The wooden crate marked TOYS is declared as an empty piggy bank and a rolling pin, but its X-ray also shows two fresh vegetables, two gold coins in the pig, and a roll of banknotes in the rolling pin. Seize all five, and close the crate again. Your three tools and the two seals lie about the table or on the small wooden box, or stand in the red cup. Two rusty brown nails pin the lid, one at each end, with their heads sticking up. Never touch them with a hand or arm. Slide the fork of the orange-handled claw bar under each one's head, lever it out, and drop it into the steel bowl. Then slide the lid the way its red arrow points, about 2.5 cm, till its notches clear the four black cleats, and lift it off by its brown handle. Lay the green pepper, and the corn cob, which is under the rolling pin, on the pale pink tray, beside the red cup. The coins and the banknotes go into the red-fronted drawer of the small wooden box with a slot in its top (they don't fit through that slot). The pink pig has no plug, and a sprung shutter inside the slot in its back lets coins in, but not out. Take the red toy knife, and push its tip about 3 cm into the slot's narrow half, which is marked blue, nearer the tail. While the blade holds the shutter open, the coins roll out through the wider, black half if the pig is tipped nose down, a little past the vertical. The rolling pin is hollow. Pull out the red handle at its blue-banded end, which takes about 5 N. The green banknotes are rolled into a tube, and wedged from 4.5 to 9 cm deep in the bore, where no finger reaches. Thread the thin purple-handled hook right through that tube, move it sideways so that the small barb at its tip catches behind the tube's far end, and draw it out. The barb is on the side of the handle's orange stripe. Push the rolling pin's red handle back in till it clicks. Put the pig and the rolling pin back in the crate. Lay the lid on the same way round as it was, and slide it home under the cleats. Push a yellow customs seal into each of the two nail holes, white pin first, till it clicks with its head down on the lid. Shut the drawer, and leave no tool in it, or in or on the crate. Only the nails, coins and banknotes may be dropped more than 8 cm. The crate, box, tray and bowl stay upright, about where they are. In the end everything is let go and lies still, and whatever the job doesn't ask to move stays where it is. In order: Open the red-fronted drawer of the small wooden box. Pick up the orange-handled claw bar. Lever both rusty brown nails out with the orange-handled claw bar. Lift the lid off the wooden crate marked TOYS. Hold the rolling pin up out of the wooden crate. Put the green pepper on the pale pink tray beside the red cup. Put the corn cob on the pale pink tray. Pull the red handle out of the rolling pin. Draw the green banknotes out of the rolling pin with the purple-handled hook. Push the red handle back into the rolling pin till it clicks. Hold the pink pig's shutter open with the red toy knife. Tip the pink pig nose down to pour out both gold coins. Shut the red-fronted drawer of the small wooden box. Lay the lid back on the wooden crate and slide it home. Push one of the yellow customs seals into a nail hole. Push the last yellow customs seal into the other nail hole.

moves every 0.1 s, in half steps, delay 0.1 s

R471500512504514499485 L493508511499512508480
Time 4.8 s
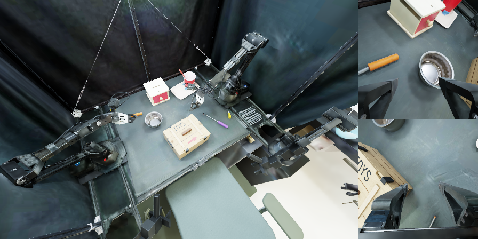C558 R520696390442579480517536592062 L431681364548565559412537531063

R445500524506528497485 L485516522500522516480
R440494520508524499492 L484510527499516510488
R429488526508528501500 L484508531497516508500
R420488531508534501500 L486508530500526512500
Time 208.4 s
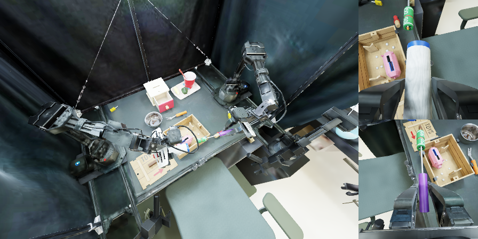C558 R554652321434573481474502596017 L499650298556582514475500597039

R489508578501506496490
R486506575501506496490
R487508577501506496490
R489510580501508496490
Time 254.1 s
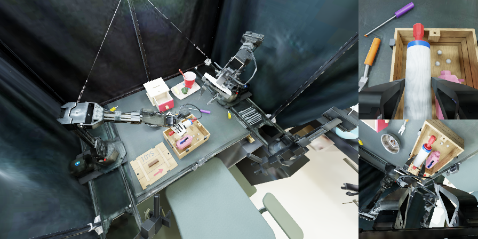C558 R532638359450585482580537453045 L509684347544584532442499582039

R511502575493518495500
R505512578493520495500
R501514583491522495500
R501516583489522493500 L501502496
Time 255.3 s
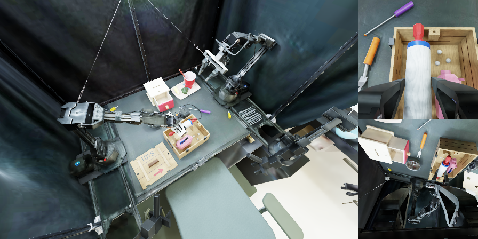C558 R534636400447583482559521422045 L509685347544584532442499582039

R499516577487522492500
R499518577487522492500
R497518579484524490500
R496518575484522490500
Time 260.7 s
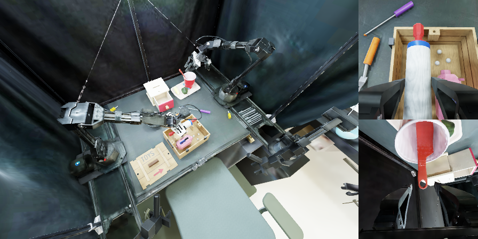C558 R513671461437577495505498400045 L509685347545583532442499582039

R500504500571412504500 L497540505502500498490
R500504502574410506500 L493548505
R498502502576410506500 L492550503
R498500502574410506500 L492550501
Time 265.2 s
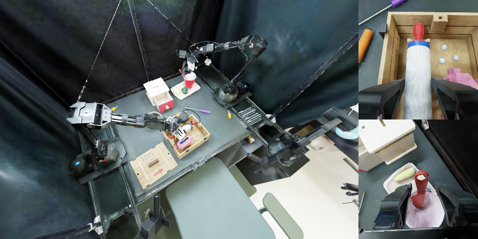C558 R506680461439579498501503600045 L509697348547582533442500582039

L497506496
L495506497
R498498500 L495506497
R498498500 L495506497
R498498500 L495506497
R498498500500500500460 L499502496500502502514
R498498500500500500460 L503498495500502502513
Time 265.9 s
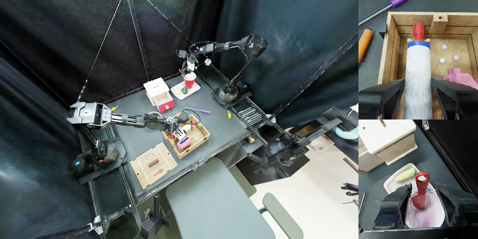C558 R506680461439579498501503600038 L509697348547582533442500582040

R498498500500500500468 L502498498500500502511
R498498500500500500478 L504496497
R500498500500500500478 L504492499
R498498502502500500478 L506492501
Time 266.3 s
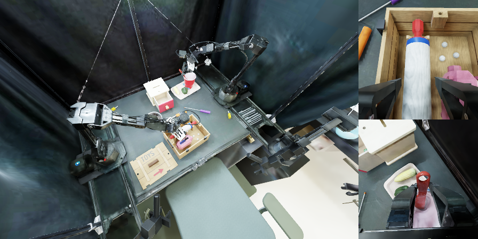C558 R506680461439579498501503600022 L509698347545583533442499582051

L510462503501502496500
L512434502501502494500
R492474503500500502490 L513416504503502494500
R486448504503498504490 L510414503503502494500
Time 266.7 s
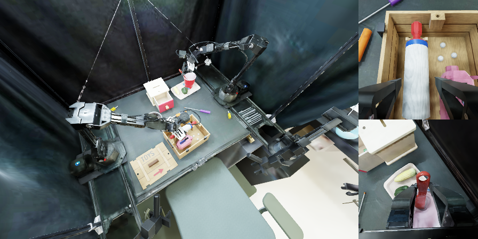C558 R505680461439579498501503600022 L509695347545583532443499582051

R475434506501500496490 L507416489506512499500
R464430505500500488490 L504412473511520505500
R458436504499500478490 L504424459513528508500
R454442504500498472490 L505440451513534508500
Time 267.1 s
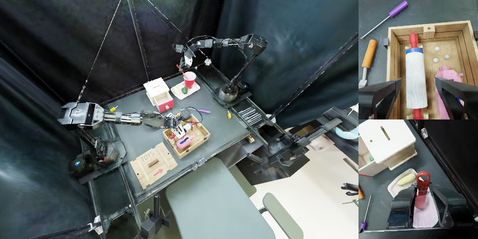C558 R501669461442582498502503600022 L509685344544584532451493587051

R452452507499498464490 L503460449514536510500
R454462506498498458490 L501468451514536510500
R456466506500498458490 L504472469529556516500
R460468504502498459490 L506472485542578522500
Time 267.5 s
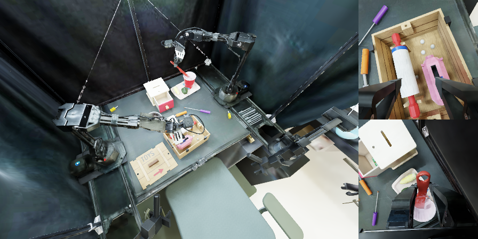C558 R492662462462593496502505600022 L508682335543586528475481595051

R477466491509490477490 L506474499548590526500
R491464481515482494490 L506472501548592528500
R500464474520474511490 L506476501548590528500
R506466469523470521490 L506478499550590527500
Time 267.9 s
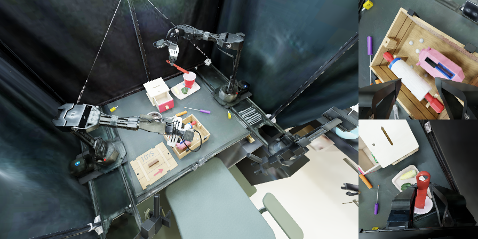C558 R488659460475597499494500600022 L508682334542586529536455582051

R511466466526468525490 L506476499548592526500
R513470466526468525490 L504478499548592526500
R515472464526468525490 L500482502548590528500
R515476464526468525490 L500482502548590528500
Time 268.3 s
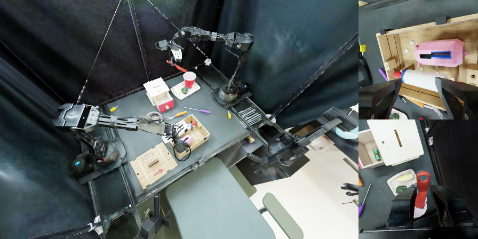C558 R488654453461592506476483596022 L508681334543585530581449529051

R515478464526468525490 L500484500548590528500
R513480462526468525490 L500482500548590528500
R511484462525468523490 L500486500548590528500
R511488462525468523490 L500484502548590528500
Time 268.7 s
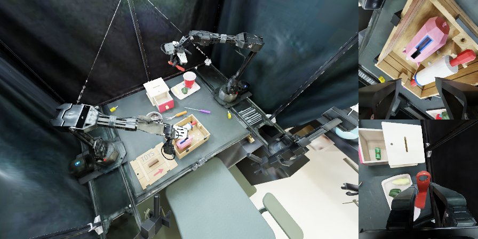C558 R489650446446583510461464585022 L508681334544585530587469462051

R513490462526468525490 L496496484534568526500
R513490462526470527490 L492508469523544521500
R512494468521474521490 L490522461514530516500
R508500473516480516490 L493530463510524513500
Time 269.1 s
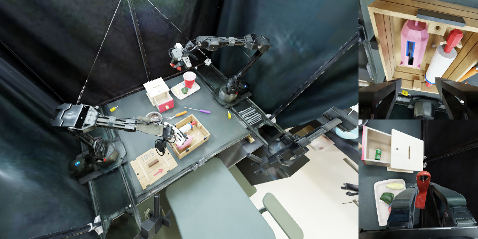C558 R490647439432572510453446569022 L507682331543585530567493426051

R507502481512486512490 L494532475507518509500
R508504485509488509490 L496528482507514507500
R507502489509490507490 L498522486507512507500
R507504489509490507490 L499512490503508504500
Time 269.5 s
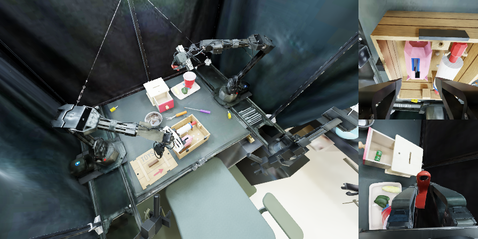C558 R491646435425566509451437560022 L506687326542586529558499419051

R506506487509490509490 L500506498
R508506485511488509490
R508506483511488509490
R508506485511488509490
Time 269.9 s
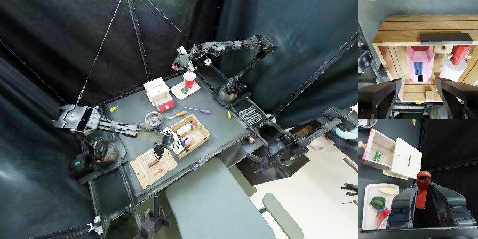C558 R491646433421561507451431553022 L506688325542586529556501417051

R507508491507492505490
R504508497
R504508499
R504508499
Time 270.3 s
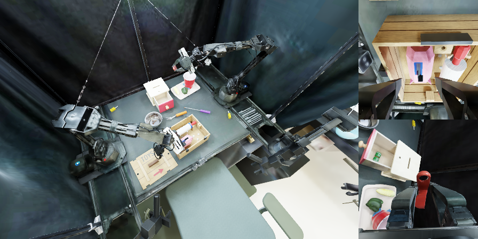C558 R492646431419558506452427548022 L506688325542586529556501417051

R504508501
R504508499
R504508501
R504508501
R504508501
R504508501
R504508501
R502506502
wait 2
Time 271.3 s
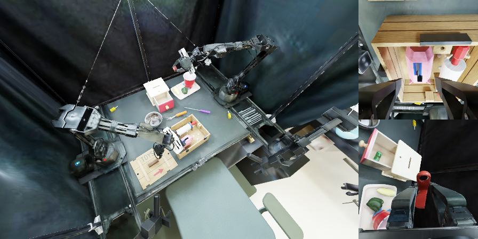C558 R492646431419558506451427548022 L506688325541586529556501417051

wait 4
R502510488509488509490 L500500498500500500511
R504514473519478518490 L500500498500500500511
R505518461523470523490 L500510500500498500506
R508520456526466525490 L498522500
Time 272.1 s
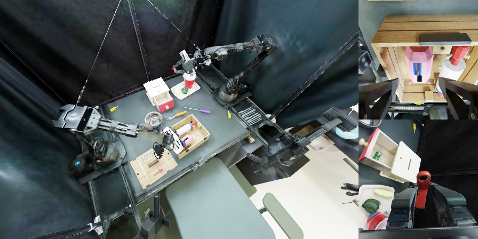C558 R493648429415553503453421539022 L506688326541586529556501417061

R508522456526468525490 L498532498
R508522456524468525490 L499534496500498500500
R506526455524468525490 L499536496
R506530455526470525490 L501538496
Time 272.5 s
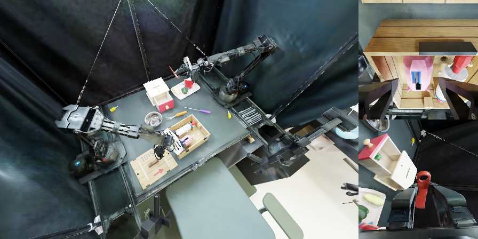C558 R494651421408539493461410517022 L506693326540587530557501418062

R507532453526470525490 L501540494
R509530450524470525490 L501540494
R509530450524470525490 L501526494
R509530448524470527490 L501512494
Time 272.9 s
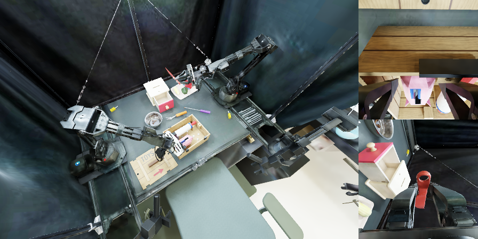C558 R495655413405525481476403495022 L506699326540586530558502418062

R511532446524470527490 L499508494
R512534444522470527490 L497506492
R514534441520470527490 L497506492
R514534441518470530490 L497506492
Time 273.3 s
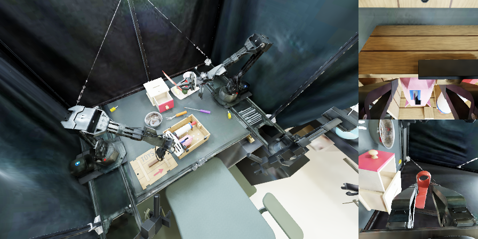C558 R497660404406512467496403477022 L506700326541586530557502418062

R516534439516468530490 L497508492
R516534439513468533490 L497508492
R516534439509470533490 L497506492
R514528441506474531490 L497508492
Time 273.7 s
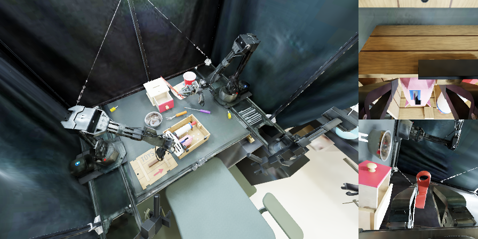C558 R499665393413498450520407469022 L506700326541586530557502418062

R510518458503482522490 L497506492
R504516471500488516490 L499504492
R501520480500490514490 L497508492
R503522481500492512490 L497508492
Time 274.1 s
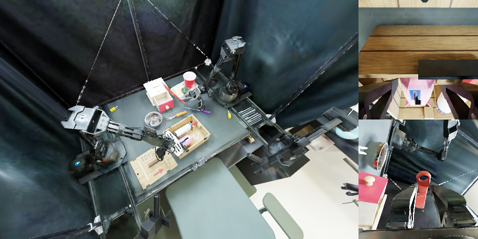C558 R501670386420489441535411470022 L506700326541586530557502418062

R502512486499494508490 L497506492
R501510492 L497506494
R497512496 L497506492
R498514498 L497506492
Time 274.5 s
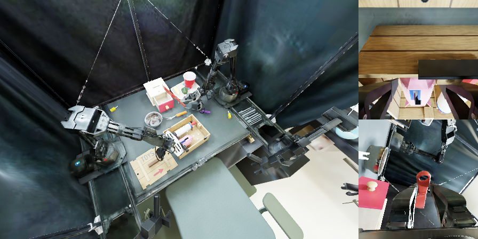C558 R502673384422485439539412471022 L506700326541586530557502418062

R498514498 L497506492
R498514498 L497506492
R500512498 L497506492
R500506498 L497506492
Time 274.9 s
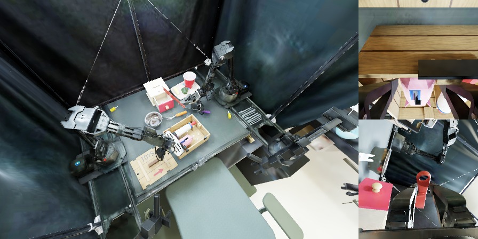C558 R502676384422485439539412471022 L506700326541586530557502418062

L497506492
L497506492
R498496498 L497506492
R498496498 L497506494
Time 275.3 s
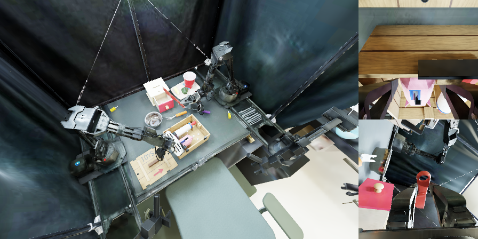C558 R502677384422485439539412471022 L506700326541586530557502418062

L497506492
L497506492
L497506492
L497506492
L499502494500500500460
L501500494502502500460
L501500492502502500460
L501500494500502500460
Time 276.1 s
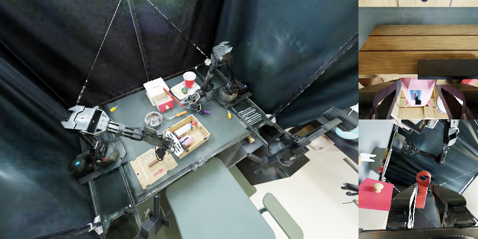C558 R501677384422485439539413471022 L506700327541586531557502418050

L501500494500502500460
L501500494
L505476495
L509450495499500496490
L507430495
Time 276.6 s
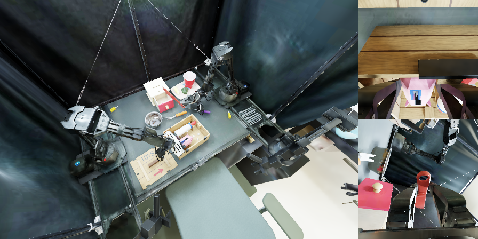C558 R501677384422485439540413471022 L506700326540586531557503418050

L512412496501500492490
L512394498501502492490
L510382499501502492490
L494382499499498492490
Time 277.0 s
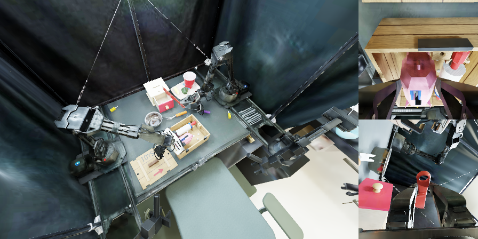C558 R501677384422485439539413471022 L506689326539587531557503418049

L478388499499494492490
L455410498499492492490
L439432498499490492490
L427450498499488494490
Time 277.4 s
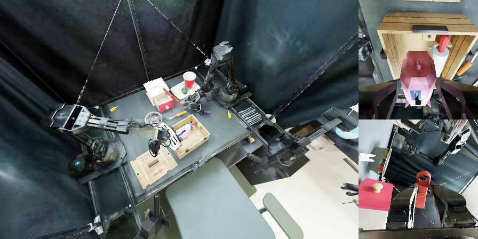C558 R501677384422485439539413471022 L500674326540586532561502420049

L428456516503478495490
L432456532508470497490
L452464531508476497490
L468466543510472497490
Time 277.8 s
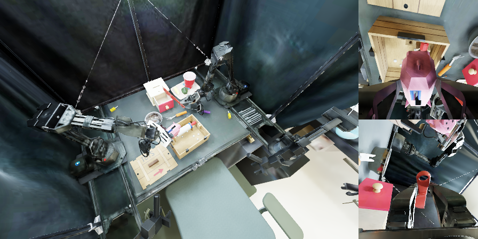C558 R501677384422485439540413471022 L488668329535585538571502430049

L477468554512464496490
L481464563515458494490
L483462567517456492490
L481466565517456494490
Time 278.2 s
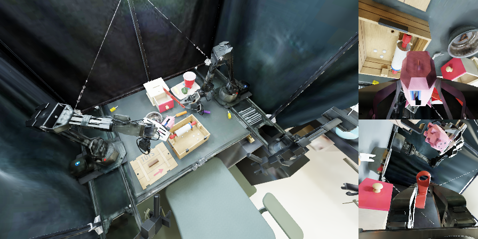C558 R501677384422485439540413471022 L482665337526582550585504448049

L481464565518458496490
L481464565519458493490
L481466563521458493490
L480466561521458493490
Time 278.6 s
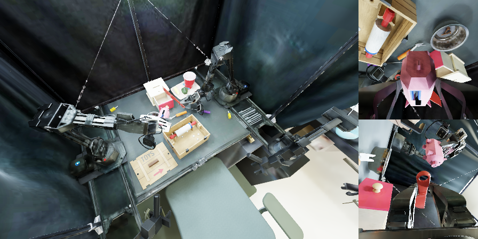C558 R501677384422485439540413471022 L478661347513576563596506473049

L480466561523460493490
L490472544516474496490
L491474538516476496490
L491472538515476494490
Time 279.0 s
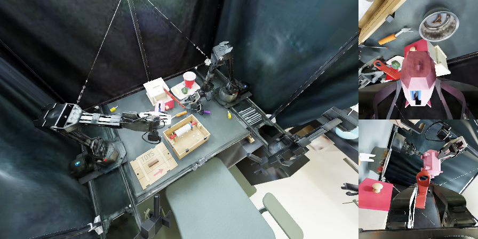C558 R501677384422485439540413471022 L475658355500569572600506494049

L489472538517476494490
L494478529511482494490
L497480525512486496490
L497478523512486496490
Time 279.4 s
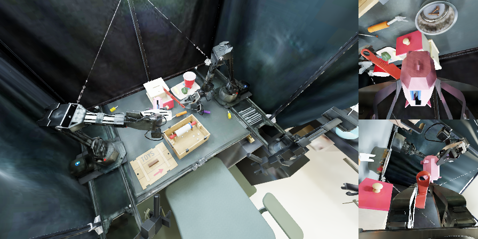C558 R501677384422485439540413471022 L473657359492565576600504507049

L495478525511486494490
L495478523511486494490
L495480523511486494490
L497480523510488497490
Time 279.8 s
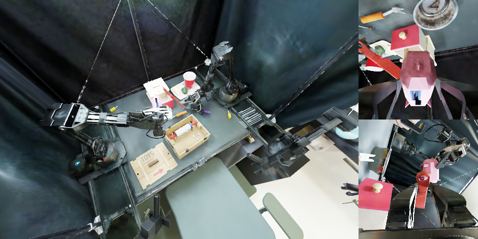C558 R501677384422485439540413471022 L472656362487561578599502515049

L499480520510490497490
L500482514506494497490
L501484510506498497490
L501484510
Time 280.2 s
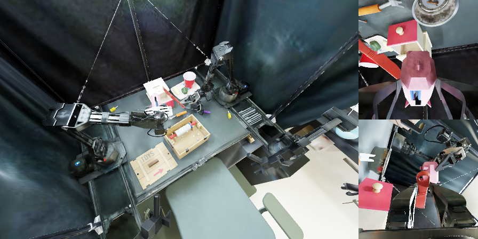C558 R501677384422485439540413471022 L471655364484559579598502519049

L501486508
L501484508
L501486508
L503486508
L501486508
L501486508
L501484508
L501486508
L501486508
L501486508
L501486508
L501486508
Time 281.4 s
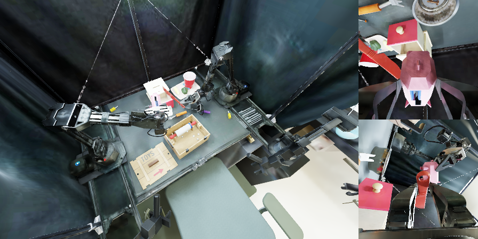C558 R501677384422485439540413471022 L471655364484559579598502519049

L503488506
L501488506
L503488506
L503488504
L503488504
L503488504
L503488506
L503488506
L501490504
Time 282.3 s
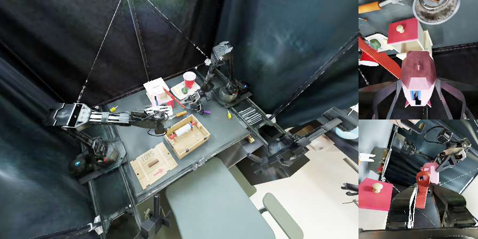C558 R501677384422485439540413471022 L471654364484558580598501519049

L500492502
L493486521509484495490
L483480539519470493490
L479474549525464492490
L477474552527464494490
